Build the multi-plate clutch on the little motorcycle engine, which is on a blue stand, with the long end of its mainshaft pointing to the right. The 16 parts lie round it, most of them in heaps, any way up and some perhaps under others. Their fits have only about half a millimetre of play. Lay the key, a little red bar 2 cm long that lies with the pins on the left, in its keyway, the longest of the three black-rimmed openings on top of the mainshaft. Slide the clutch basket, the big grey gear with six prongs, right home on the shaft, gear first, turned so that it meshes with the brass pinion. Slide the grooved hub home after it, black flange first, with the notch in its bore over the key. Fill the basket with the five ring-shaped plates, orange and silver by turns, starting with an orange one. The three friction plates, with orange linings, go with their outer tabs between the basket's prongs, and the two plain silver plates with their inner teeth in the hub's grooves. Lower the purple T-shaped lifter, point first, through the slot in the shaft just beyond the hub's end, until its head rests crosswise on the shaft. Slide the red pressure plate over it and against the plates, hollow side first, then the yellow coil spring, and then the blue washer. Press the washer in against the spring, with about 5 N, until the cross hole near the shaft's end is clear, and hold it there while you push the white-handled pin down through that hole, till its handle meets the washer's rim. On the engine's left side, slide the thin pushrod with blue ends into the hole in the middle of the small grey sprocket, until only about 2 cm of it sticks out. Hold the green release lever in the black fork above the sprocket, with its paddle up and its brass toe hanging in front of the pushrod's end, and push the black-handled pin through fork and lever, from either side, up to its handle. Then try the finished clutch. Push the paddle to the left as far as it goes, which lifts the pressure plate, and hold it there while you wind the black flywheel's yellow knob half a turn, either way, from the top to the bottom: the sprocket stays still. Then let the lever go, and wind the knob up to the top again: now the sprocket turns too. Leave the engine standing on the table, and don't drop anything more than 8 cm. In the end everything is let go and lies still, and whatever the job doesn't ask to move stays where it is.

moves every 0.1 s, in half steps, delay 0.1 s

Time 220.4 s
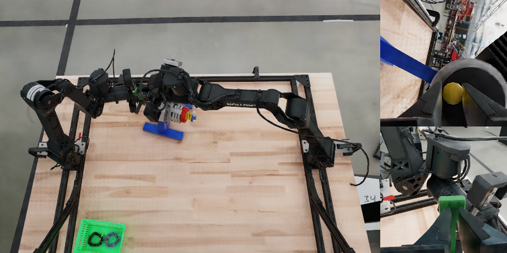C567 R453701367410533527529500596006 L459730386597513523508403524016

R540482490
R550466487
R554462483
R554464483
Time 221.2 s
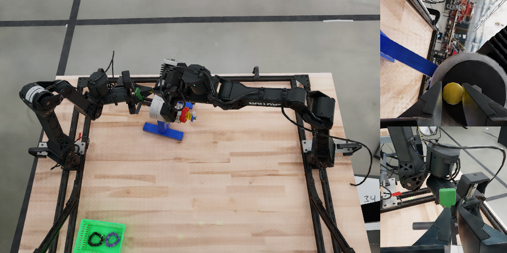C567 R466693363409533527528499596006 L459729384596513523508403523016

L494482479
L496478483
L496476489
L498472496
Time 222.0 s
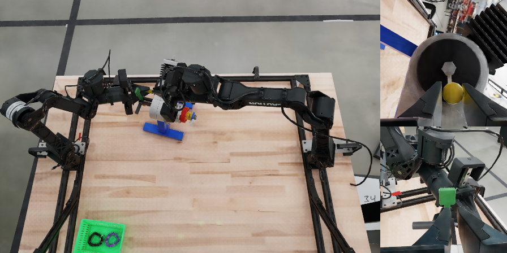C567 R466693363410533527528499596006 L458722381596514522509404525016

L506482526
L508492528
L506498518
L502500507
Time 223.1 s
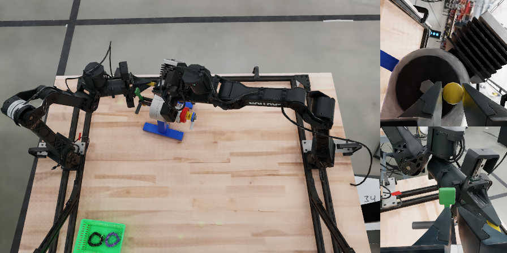C567 R466693363410533527528499596006 L459718386597513522508403524016

L500500500500500500520
L500500500500500500515
hold
hold
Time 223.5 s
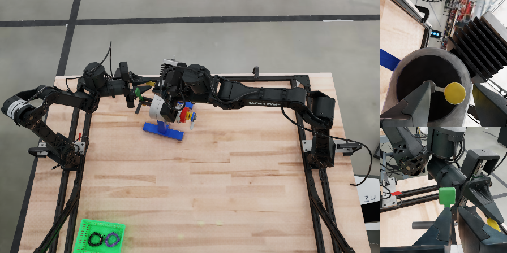C567 R466693363410533527528499596006 L460719386597514522508403524034

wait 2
L465496494
L433494483
L416494478
L416494478500500503500
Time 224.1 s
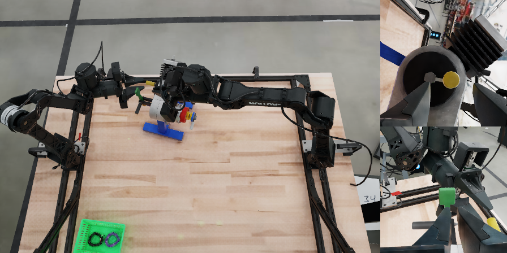C567 R466693363410533527528499596005 L451717384596513523507403524034

L451496487
L484500494
hold
hold
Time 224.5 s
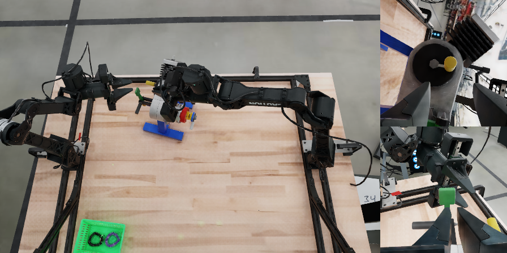C567 R466693363410533527528499596005 L443717382596514523508403524034

hold
hold
hold
hold
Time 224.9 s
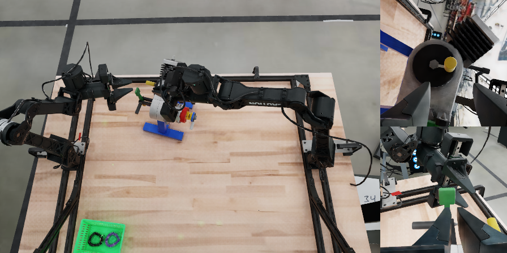C567 R466693363410533527528499596005 L443717382596514523508403524034

hold
hold
hold
hold
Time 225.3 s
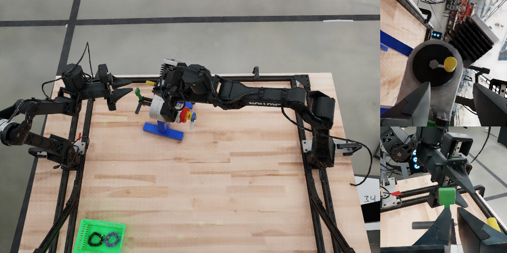C567 R466693363410533527528499596005 L443717382596514523508403524034

hold
hold
hold
hold
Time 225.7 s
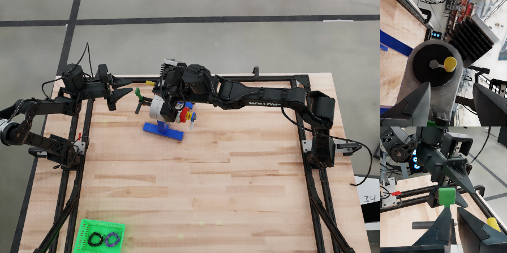C567 R466693363410533527528499596005 L443717382596514523508403524034

done
